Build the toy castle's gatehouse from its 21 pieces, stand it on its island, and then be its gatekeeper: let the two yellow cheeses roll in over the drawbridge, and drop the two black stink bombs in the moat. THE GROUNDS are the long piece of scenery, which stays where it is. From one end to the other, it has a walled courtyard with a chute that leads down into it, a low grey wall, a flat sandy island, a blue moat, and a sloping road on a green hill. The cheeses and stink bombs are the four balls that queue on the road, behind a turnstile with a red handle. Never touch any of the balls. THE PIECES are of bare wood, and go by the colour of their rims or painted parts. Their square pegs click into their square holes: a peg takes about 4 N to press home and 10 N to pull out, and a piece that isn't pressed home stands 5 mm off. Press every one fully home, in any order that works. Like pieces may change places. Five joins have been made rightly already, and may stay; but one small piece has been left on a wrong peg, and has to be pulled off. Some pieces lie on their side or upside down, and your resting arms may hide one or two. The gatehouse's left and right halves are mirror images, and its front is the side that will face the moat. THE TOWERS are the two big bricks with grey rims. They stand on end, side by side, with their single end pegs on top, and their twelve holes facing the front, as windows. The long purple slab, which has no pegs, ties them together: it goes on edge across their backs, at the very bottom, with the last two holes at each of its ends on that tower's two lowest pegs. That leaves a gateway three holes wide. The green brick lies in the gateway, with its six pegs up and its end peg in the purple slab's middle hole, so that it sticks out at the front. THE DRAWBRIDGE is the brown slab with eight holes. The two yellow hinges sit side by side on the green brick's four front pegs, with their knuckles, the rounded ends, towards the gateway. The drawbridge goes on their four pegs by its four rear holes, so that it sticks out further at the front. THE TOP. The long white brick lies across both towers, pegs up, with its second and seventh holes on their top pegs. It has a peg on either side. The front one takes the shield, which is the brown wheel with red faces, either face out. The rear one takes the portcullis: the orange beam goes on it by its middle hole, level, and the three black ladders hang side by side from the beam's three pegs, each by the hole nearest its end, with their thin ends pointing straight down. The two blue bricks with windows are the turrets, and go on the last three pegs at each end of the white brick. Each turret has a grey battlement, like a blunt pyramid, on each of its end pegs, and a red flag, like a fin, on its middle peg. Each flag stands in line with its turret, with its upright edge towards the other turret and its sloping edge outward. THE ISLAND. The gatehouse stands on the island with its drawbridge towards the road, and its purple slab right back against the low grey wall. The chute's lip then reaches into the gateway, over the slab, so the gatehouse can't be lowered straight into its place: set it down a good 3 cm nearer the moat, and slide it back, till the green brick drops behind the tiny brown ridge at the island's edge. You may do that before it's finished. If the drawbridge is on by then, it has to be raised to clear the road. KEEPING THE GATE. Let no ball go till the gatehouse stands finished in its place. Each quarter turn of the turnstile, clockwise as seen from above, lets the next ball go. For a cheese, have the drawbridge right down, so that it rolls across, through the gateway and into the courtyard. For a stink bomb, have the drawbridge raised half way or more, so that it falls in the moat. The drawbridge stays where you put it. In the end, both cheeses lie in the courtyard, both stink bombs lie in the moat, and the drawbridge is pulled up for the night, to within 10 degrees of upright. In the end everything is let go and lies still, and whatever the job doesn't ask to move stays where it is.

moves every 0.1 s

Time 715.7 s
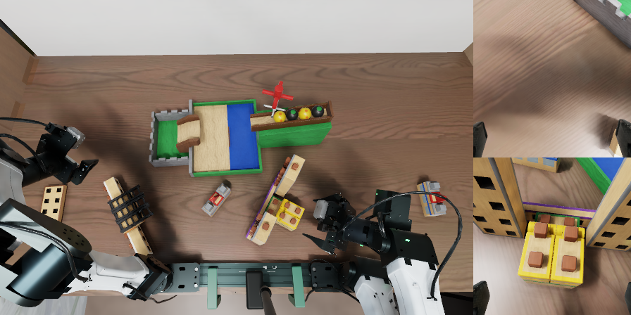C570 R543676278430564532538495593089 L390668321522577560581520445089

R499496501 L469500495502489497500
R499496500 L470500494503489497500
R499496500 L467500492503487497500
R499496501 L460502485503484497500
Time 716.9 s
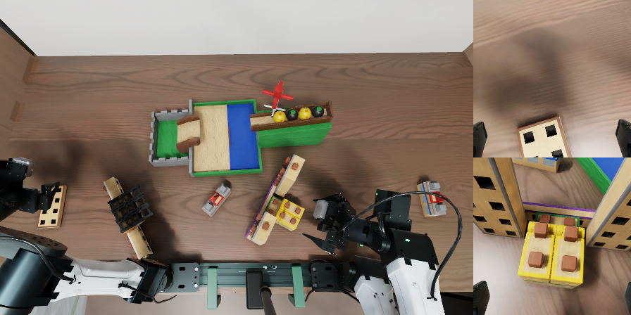C570 R543676278430564532538495593089 L361673302499574567597518482089

R499496501 L481514484502488493500
R499496501 L486520485503489491500
R499496501 L487525485503489491500
R499496500 L487529481503488490500
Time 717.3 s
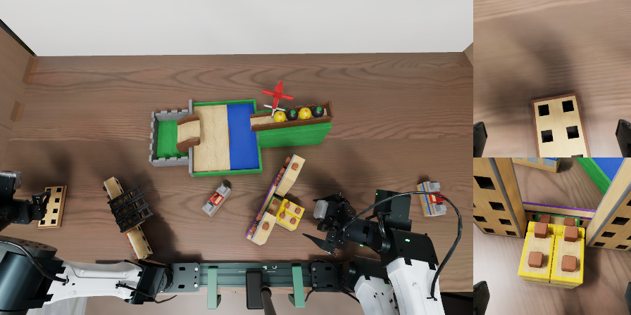C570 R543676278430564532538495593089 L355677295494573568599514494089

R499496500 L493524487502491491500
R499496501 L498522494503493491500
R499496501 L500522499503495492500
R499496501 L502524499503495491500
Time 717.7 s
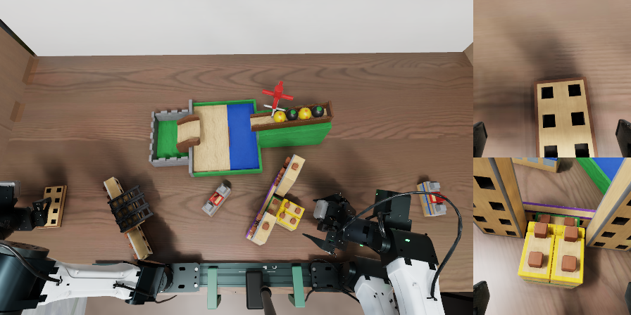C570 R543676278430564532538495593089 L353683292492573568600510501089

R499496500 L503523499503495491500
R499496500 L503519500503496492500
R499496501 L503514501502497493500
R499496501 L503513503502498494500
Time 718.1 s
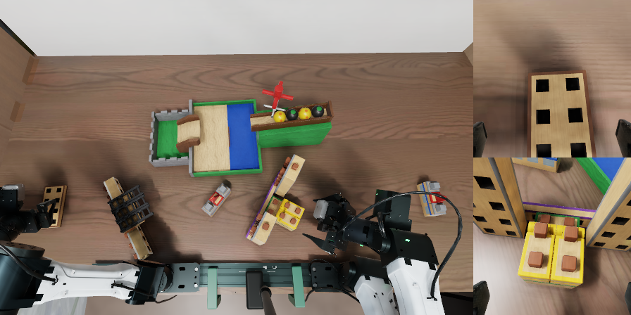C570 R543676278430564532538495593089 L353687291493572569600506504089

R499496500 L503513505502498495500
R499496500 L504515506502498495500
R499496501 L505516506502498494500
R499496501 L505514506501499494500
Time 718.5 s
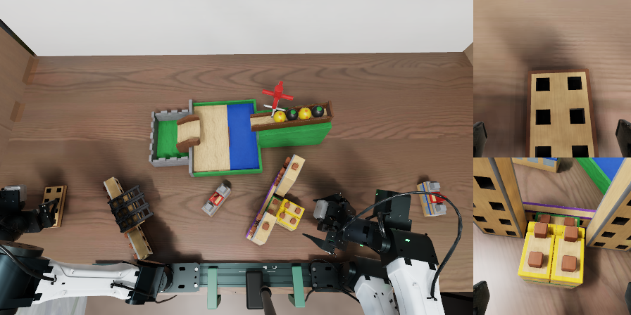C570 R543676278430564532538495593089 L353689292493572569600505505089

R499496500 L505511506501499494500
R499496500 L504508506501499495500
R499496501 L504507505501499496500
R499496501 L503507505501500496500
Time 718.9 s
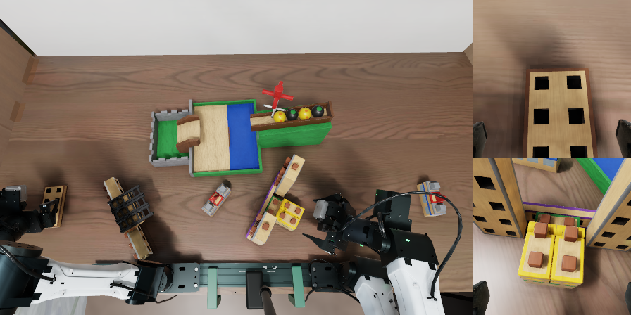C570 R543676278430564532538495593089 L353690291493572569600504506089

R499496501 L503507505501500496500
R499496500 L503507505501500496500
R499496500 L503507505501500496500
R499496501 L503507505501500496500
R499496501 L503507505501500496500
R499496501 L502504505501500497500
R499496500 L501500504
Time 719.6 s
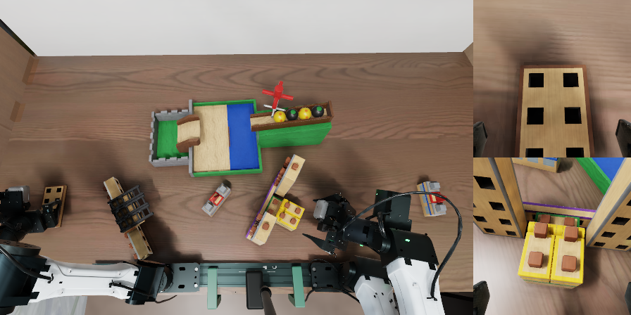C570 R543676278430564532538495593089 L354692292495572569600500506089

R499496500 L500498504
R499496501 L499498503
R499496501 L499499502
R499496501 L499499502
R499496500 L499499502
R499496500 L499499502
R499496501 L499499502
R499496501 L499499502
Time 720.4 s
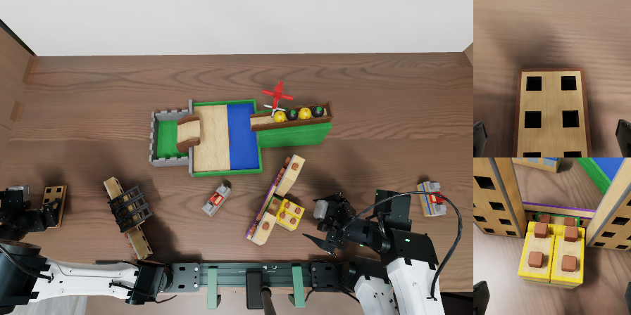C570 R543676278430564532538495593089 L354692292496572570600500506089

R499496500 L498499501
R499496500 L498499501
R499496501 L498499500
R499496501 L498498500
R499496501 L498498500
R499496500 L498498500
R499496500 L497505507
R499496501 L497510513
R499496501 L498511513
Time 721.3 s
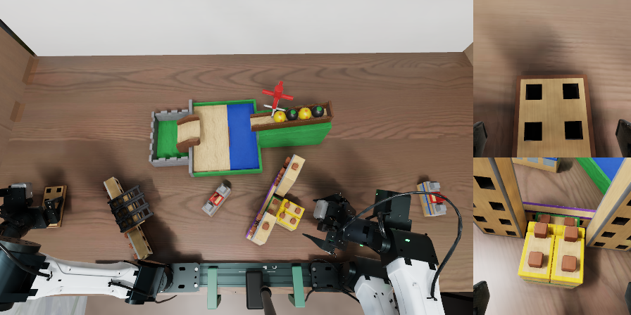C570 R543676278430564532538495593089 L354694295496571570600500505089

R499496500 L499511511
R499496500 L498510508
R499496501 L498510507
R499496501 L499510506
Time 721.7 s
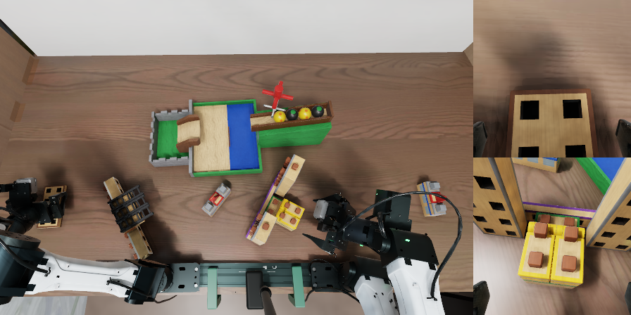C570 R543676278430564532538495593089 L354696299497570571600500505089

R499496501 L499509504
R499496500 L498507502
R499496500 L498507501
R499496501 L498508502
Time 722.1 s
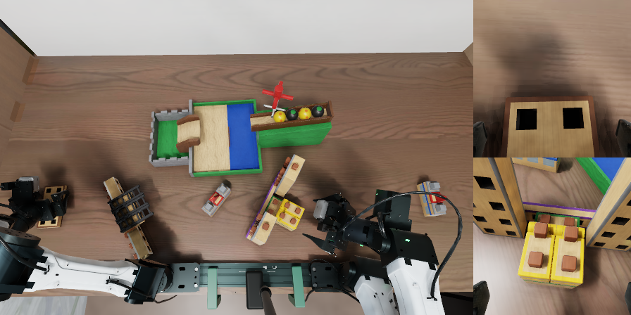C570 R543676278430564532538495593089 L354698301497570571600499505089

R499496501 L498508503
R499496500 L498507502
R499496500 L498505499
R499496501 L498504498
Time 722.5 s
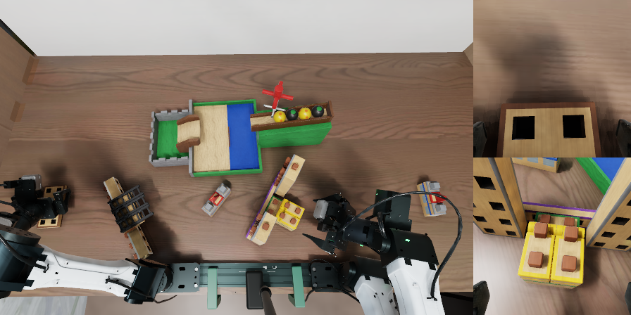C570 R543676278430564532538495593089 L354699302497570571600499505089

R499496501 L497503498
R499496501 L497503497
R499496500 L497503497
R499496500 L497503497
R499496501 L497503498
R499496501 L498503498
R499496501 L497502497
R499496500 L497502497
R499496500 L497502498
R499496501 L497502498
R499496501 L497502497
R499496500 L497502498
R499496500 L497502498
R499496501 L497502497
R499496501 L497502497
R499496501 L497502497
R499496500 L497502498
R499496500 L497502498
R500496501 L498502498
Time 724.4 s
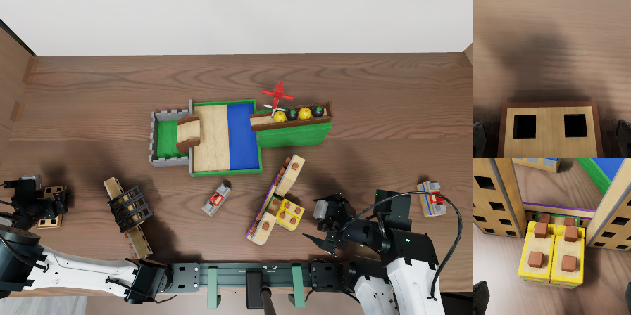C570 R543676278430564532538495593089 L354700302497571571600499505089

R500496501 L498502498
R499496501 L498502498
R499496501 L498501498
R499496501 L498501498
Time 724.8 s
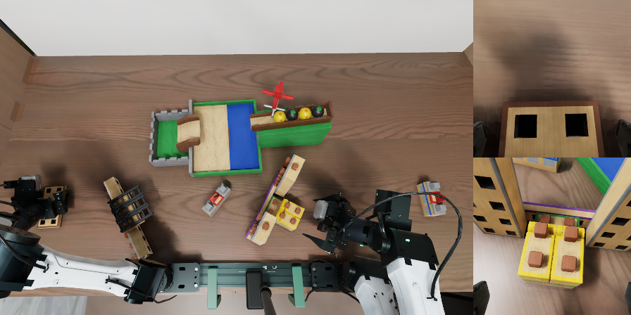C570 R543676278430564532537494593089 L354700302497571570600499505089

R499496500 L499501499
R499497500 L499501499
R499496501 L499501499
R499496501 L499501499
R499497500
R499497500
R499497500
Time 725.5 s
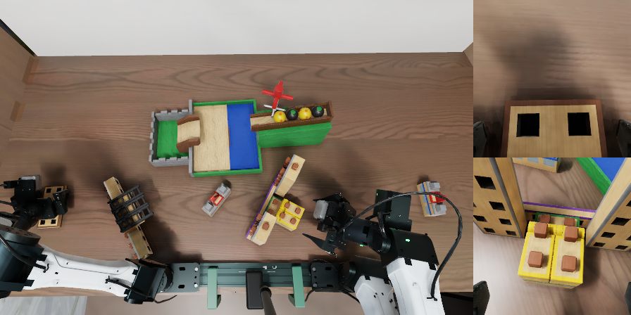C570 R543676278430564532537494593089 L354700302496571570600500506089

R499496500
R499497500
R499496501 L501501499501500500461
R500497501 L501501499501500500461
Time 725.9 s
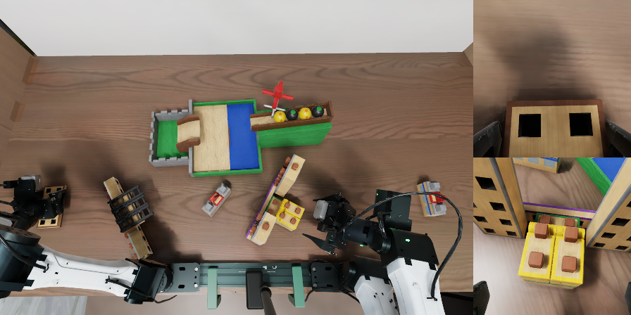C570 R543676278430564532537494593089 L353700302495571570600501506065

R500497501 L502501499500500500482
R500497501 L503501499500500499488
R499497501 L503501499500500499488
R499497501 L503501499500500499488
R499497501 L503493499
R499497500 L503484499
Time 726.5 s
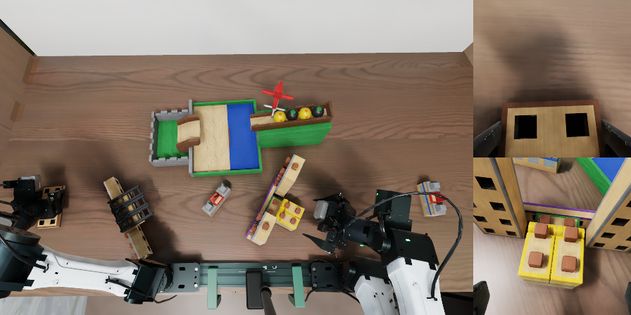C570 R543676278430563532537494593089 L353700302495571570600501506063

R499497500 L509474511502499497490
R499497501 L512462524504499498490
R499497501 L516458533506499498490
R499497500 L520459535506499496490
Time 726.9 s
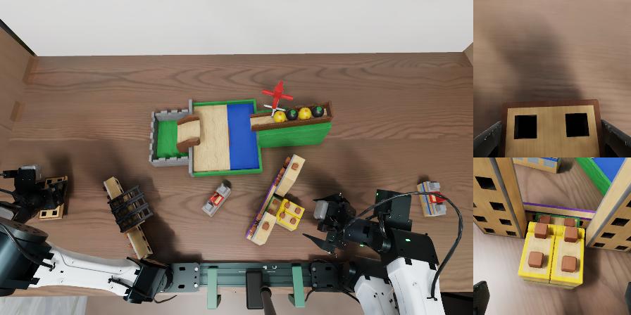C570 R543676278430563532537494593089 L358693309498570571600497505063

R499497500 L523465532506498494490
R499497501 L518474521505498495490
R499497501 L520474521506498495490
R500497500 L523472523507498494490
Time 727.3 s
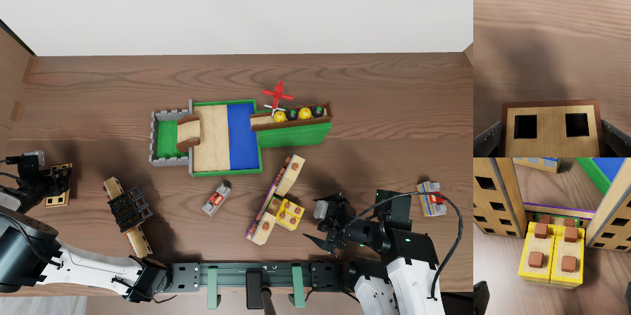C570 R543676278430563532537494593089 L363688317501568573599492506063

R500497500 L529469529507499493490
R499497501 L522472522506499495490
R499497501 L523473520507499494490
R499497501 L527473520507499493490
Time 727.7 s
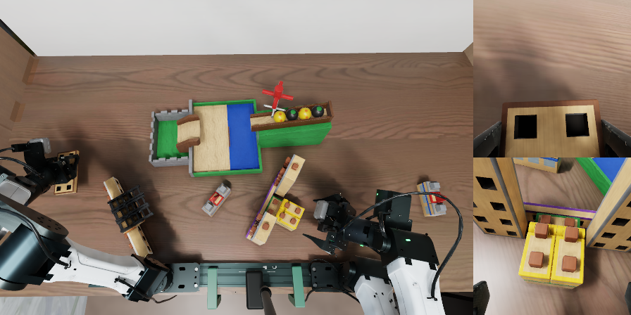C570 R543676278430563532537495593089 L370684325504565576599486507063

R499497501 L534471525507500492490
R499497501 L526473519506500494490
R499497501 L526473517506500493490
R500497501 L529474517506500492490
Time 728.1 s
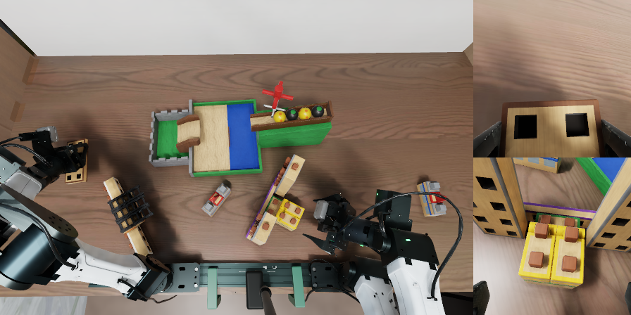C570 R543676278430563532537495593089 L379679332509562578598479506063

R500497501 L536472521507501491490
R499497501 L529475516506501493490
R499497501 L529475513505501492490
R499498500 L532474513505501491490
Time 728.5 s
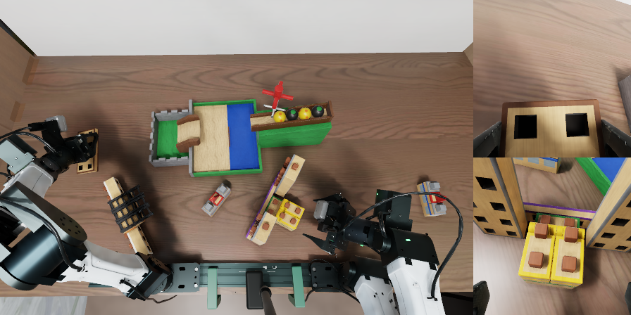C570 R543676278430563532537494593089 L388675338514558580596472503063

R499498500 L539472517506502490490
R499498500 L530475512505501492490
R499498500 L531476509505501491490
R499498500 L534476509505501491490
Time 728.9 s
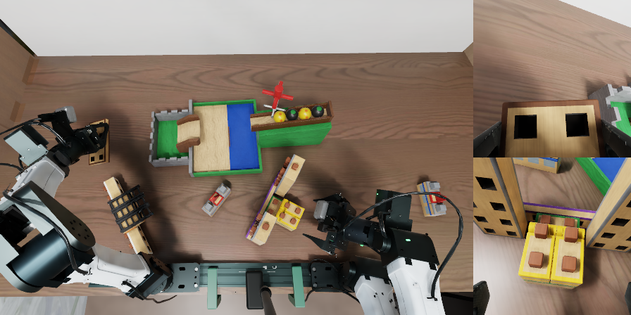C570 R543676278430563532537494593089 L397670343520554582593464501063

R499498500 L541473511505503489490
R499498500 L532476507504502491490
R499498500 L531476505504502491490
R500498501 L535476505504502490490
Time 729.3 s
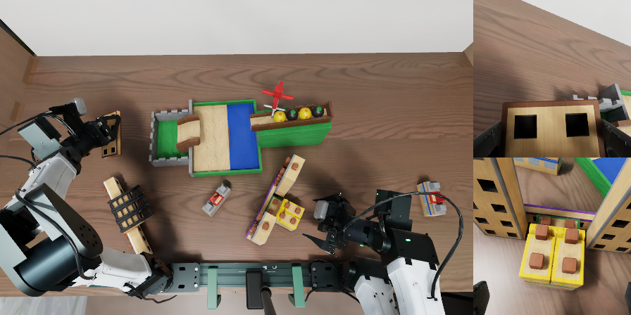C570 R543675278429563532537495593089 L408666347527550582590456498063

L543474507504503489490
L533478503503503491490
L532478501502503490490
L535478500503503490490
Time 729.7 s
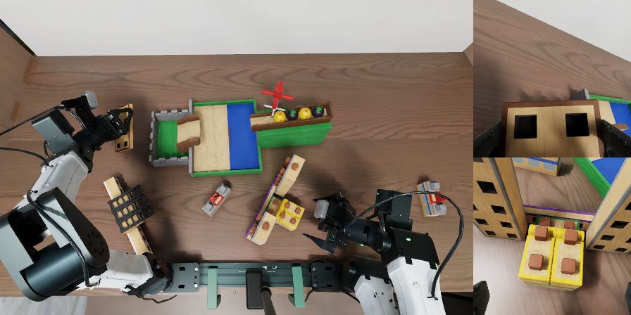C570 R543675279429563532537495593089 L419662350534546582585448494063

L543475501503504488490
L533478499503503490490
L532479497502503490490
L536479496501504489490
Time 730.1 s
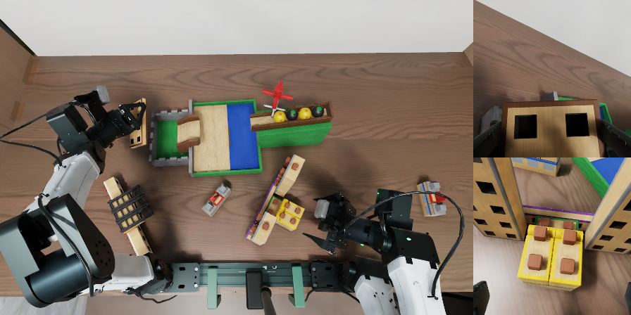C570 R543675279429563532537495593089 L430658351541541581579440491063

L544476495501505488490
L532478495502504490490
L531479493501504490490
L535480491500504489490
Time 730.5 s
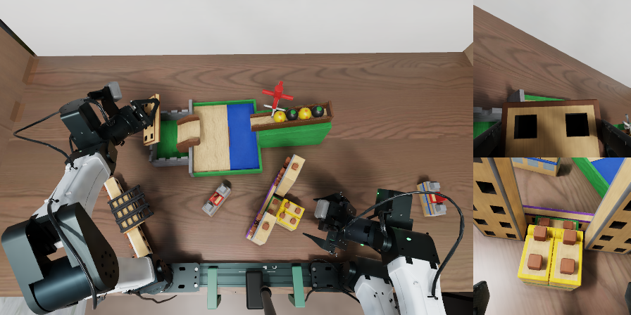C570 R543675279429563532537494593089 L441654351549537579572432487063

L544478490500506487490
L532480491501505490490
L530481489499505489490
L534481487499505489490
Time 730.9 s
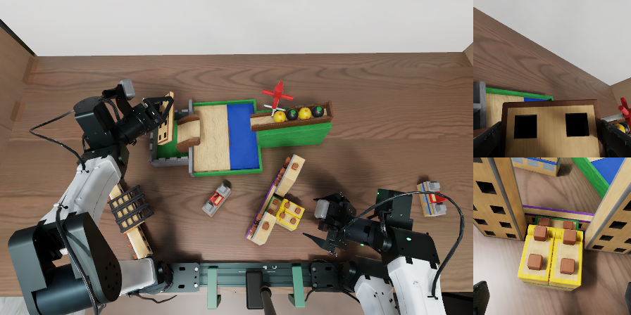C570 R543675279429563532537495593089 L452650350556532576564425484063

L542478484499507488490
L531481487499505490490
L529482485498505490490
L532482483498506489490
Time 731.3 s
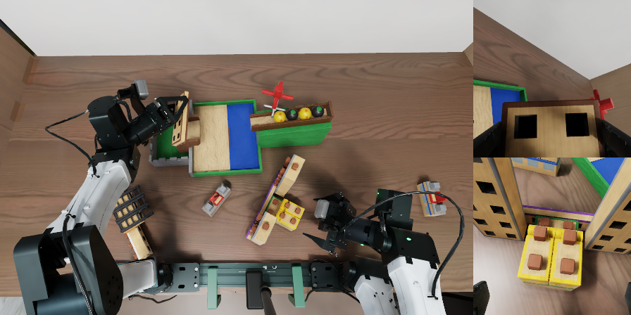C570 R543675279429563532537495593089 L463646347564527572555418482063

L540480479498508487490
L529483483498506490490
L527484481496506490490
L530483479496506489490
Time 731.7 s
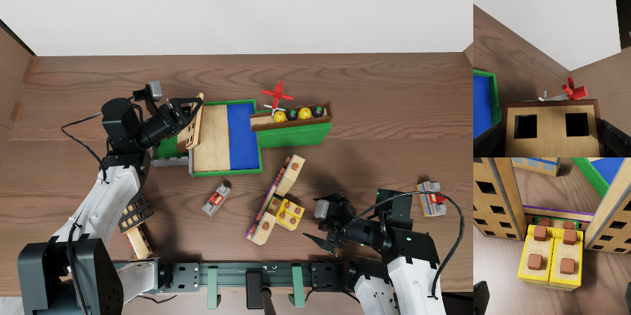C570 R543675279429563532537495593089 L474642343571522566545412482063

L537480474496508488490
L526484479497506490490
L524485478496507490490
L527485475495508489490
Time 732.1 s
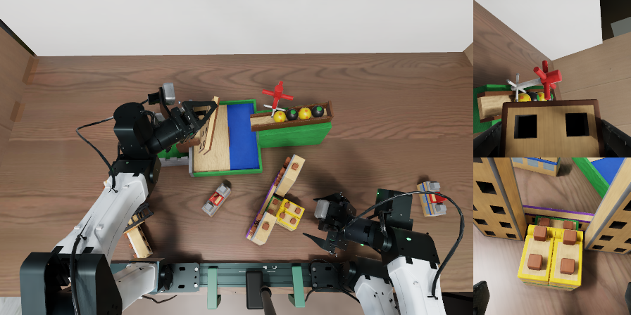C570 R543675279429563532537495593089 L483639337578517560534408482063

L534482470494510488490
L524485477495507491490
L522486475494507491490
L523486472494508491490
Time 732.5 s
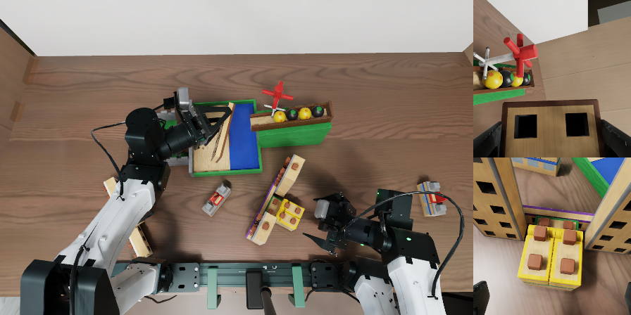C570 R543675279429563532537495593089 L493635330585513552523404486063

L528484467494510490490
L528482465493510489490
L525485465492510489490
L521487468492509491490
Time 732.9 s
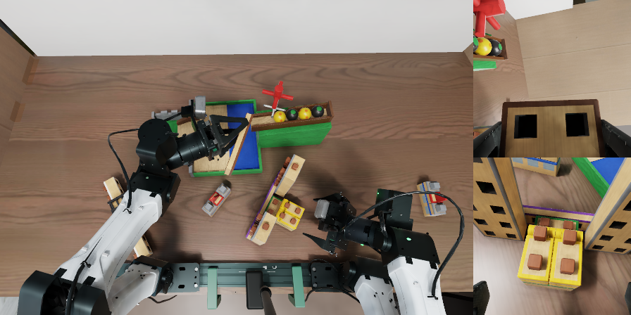C570 R543675279429563532537495593089 L503631321591506541512401490063

L513491477493506493490
L510491480495505494490
L508492481496505495490
L508492481496505496490
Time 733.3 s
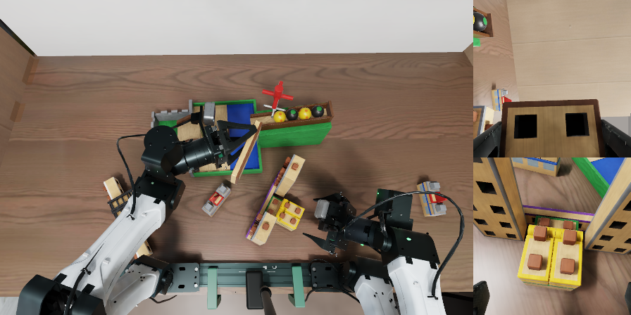C570 R543675279429563532537495593089 L507629316594504535506400496063

L506492483497504496490
L505492484498504497490
L503495488499503498490
L502495488500502498490
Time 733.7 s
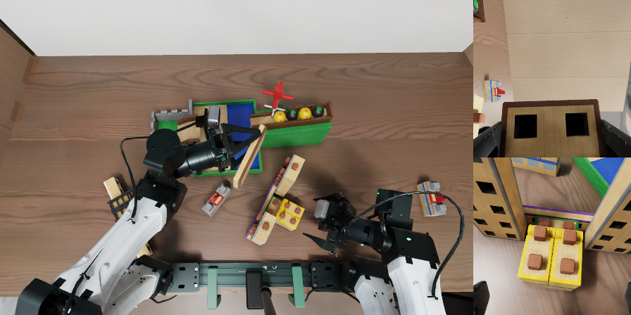C570 R543675279429563532537495593089 L509628313595503532503400499063

L502495488499502498490
L503494487499503497490
L503493487500503497490
L502495489
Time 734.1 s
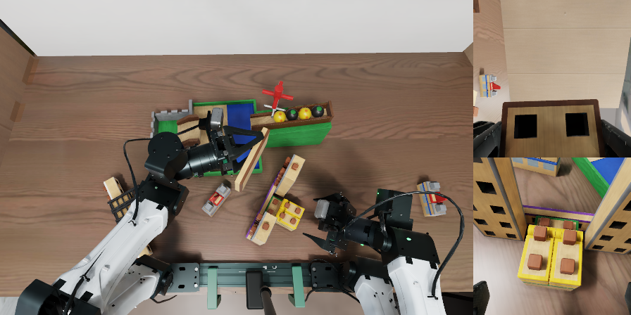C570 R543675279429563532537495593089 L510628311596501529501400501063

L500496491
L499495493
L498496494
L498496494
L499496494
L498496494
L498496494
L498496494
L498496494
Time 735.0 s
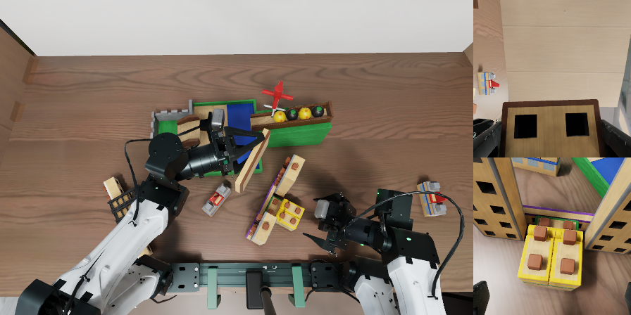C570 R543675279429563532537495593089 L510628310596501529501400501063

L498496494
L499497495
L500498497
L500500499
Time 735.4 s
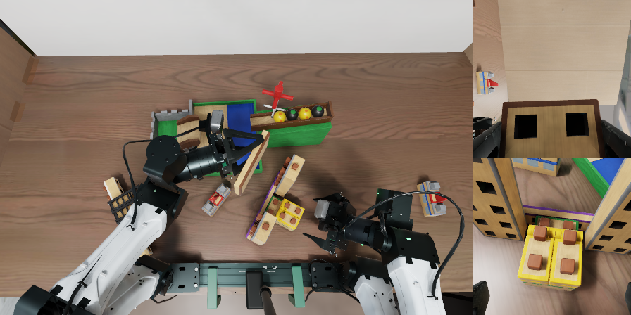C570 R543675279429563532537495593089 L510627309596500528500400500063

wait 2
R500492502
R500484505501500500500
R499473513508498500500
R498468517512496500500
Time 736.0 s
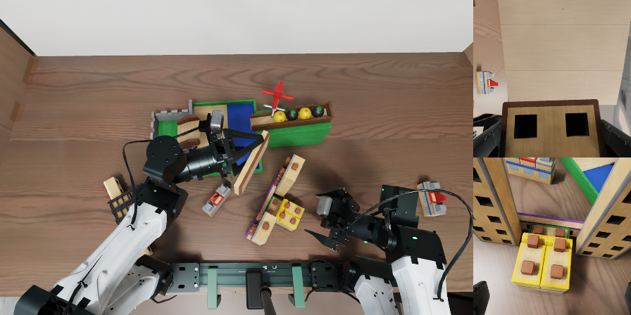C570 R543669281429561535537490592089 L510627309596500528500400500063

R495465520516494501500
R492464521520491501500
R489464520522490501500
R488465518523489501500
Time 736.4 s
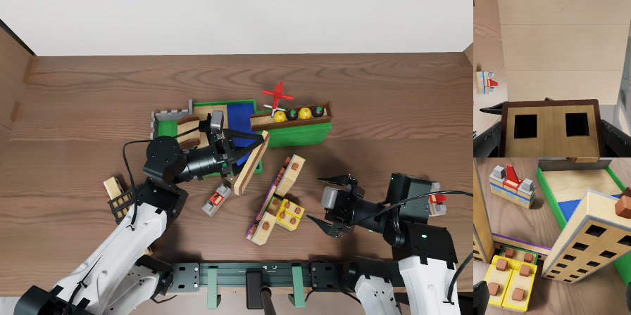C570 R542657289426553542531471590089 L510627309596500528500400500063

R487466515522488501500
R487467514522488500500
R486467512522488500500
R485468510523488500500
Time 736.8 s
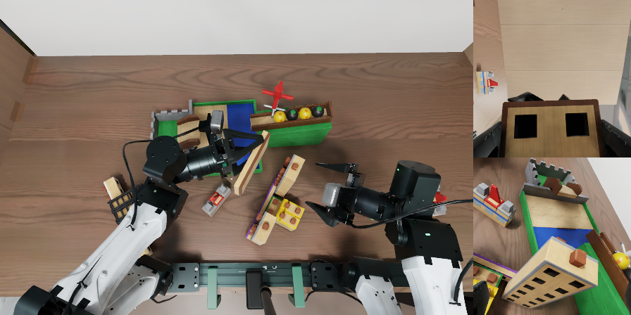C570 R539646295422542546521449583089 L510627309596500528500400500063

R485469507523488500500
R484470506522488500500
R484470504522488500500
R483471503522488500500
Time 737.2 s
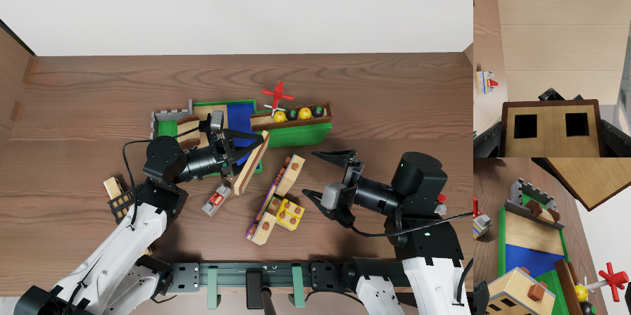C570 R534636298416530546512429569089 L510627309596500528500400500063

R483473500522488500500
R483474499522488500500
R483475497522488500500
R482476495522488499500
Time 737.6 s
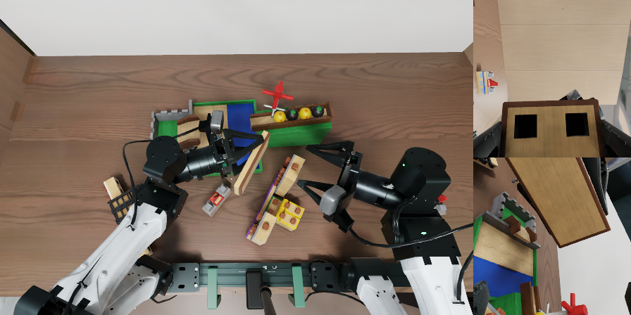C570 R529628298411519541505414550089 L510627309596500528500400500063

R481479493522488499500
R481480492522489500500
R481484490522489500500
R481490489520490500500
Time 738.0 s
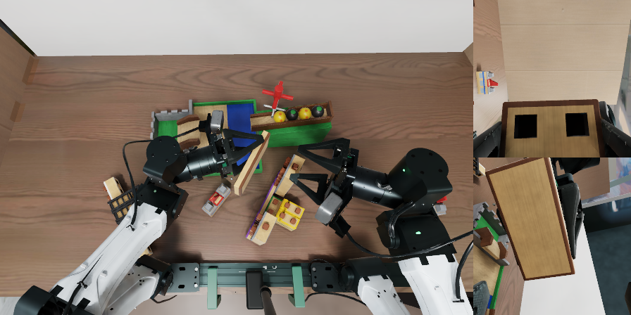C570 R523619296406508533500403525089 L510627309596500528500400500063

R480501487519490500500
R480511485517491501500
R483521487511494500500
R487524490506497500500
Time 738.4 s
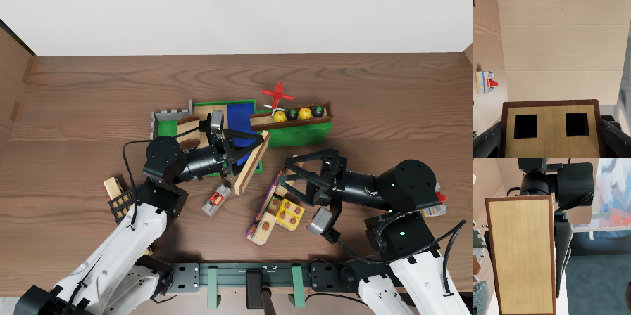C570 R517618291403501523500400504089 L510627309596500528500400500063

R491523494503500500500
R493521497502501500500
R494519498
R496515500501503499500
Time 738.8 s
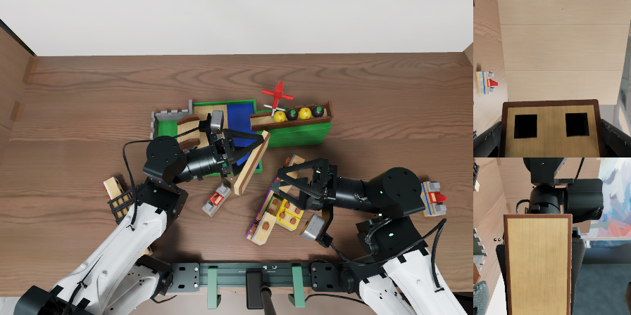C570 R515622289402500519501400501089 L510627309596500528500400500063

R496513502500504499500
R495512503501504500500
R493513503500504500500
R493514504499504499500
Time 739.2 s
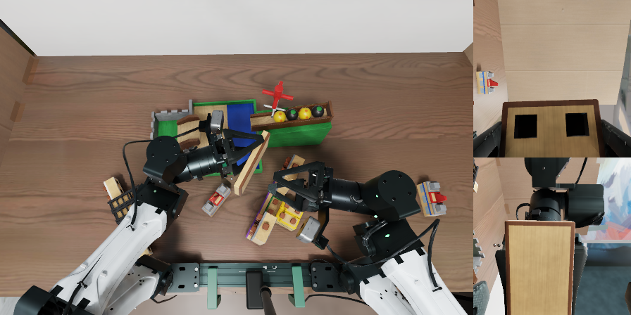C570 R513623288402499518501400499089 L510627309596500528500400500063

R496513505498505499500
R498512505499505499500
R500512505499505499500
R500512504499504499500
